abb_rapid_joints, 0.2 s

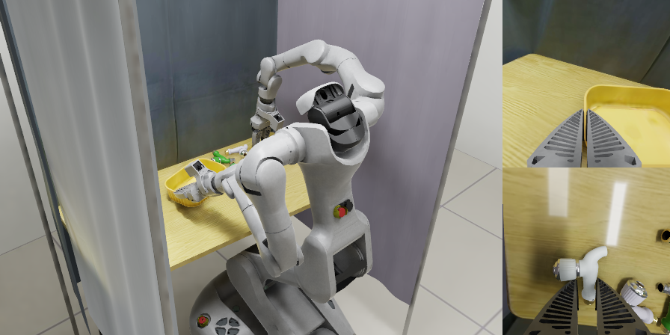R joints 35 -27 -149 -54 -37 51 5, 619 -310 20, 16 1 -99, -6 100 0, 32. L joints 91 -5 17 -138 -18 55 42, 517 169 62, 81 18 -56, 27 -96 9, 4. Camera -848 954 1235, 63 -53 -56, -64 -77 0
T_ROB_R: MoveAbsJ [34.7,-26.8,-149.3,-54.2,-37.1,50.9,5.1], vmax, fine, tool0;
T_ROB_R: g_MoveTo 31.8;
T_ROB_L: MoveAbsJ [91.4,-5.4,16.8,-137.7,-17.6,54.6,42.3], vmax, fine, tool0;
T_ROB_L: g_MoveTo 4.1;

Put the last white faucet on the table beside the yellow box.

T_ROB_R: MoveAbsJ [34.8,-26.8,-149.3,-54.2,-37.1,51.0,5.2], vmax, fine, tool0;
T_ROB_R: g_MoveTo 33.0;
T_ROB_L: g_MoveTo 0.0;
